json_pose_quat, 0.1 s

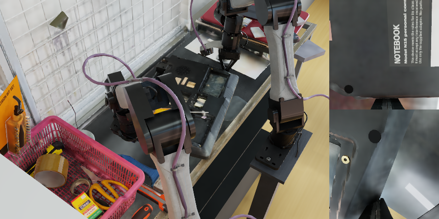R 285 -421 29, -8 23 -97, 49 -84 -24, 0. L 353 -3 26, 11 -22 -97, -98 -18 -7, 0. Camera -117 488 875, 40 -55 -73, -81 -58 -1
{"right": {"position": [0.285, -0.421, 0.029], "rotation": [0.123, -0.958, -0.259, 0.010], "gripper": 0.000}, "left": {"position": [0.353, -0.003, 0.026], "rotation": [0.049, 0.760, -0.638, 0.111], "gripper": 0.000}}

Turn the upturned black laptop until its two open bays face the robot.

{"right": {"position": [0.245, -0.384, 0.026], "rotation": [0.193, -0.943, -0.271, -0.003]}, "left": {"position": [0.385, -0.034, 0.027], "rotation": [0.105, 0.739, -0.653, 0.128]}}
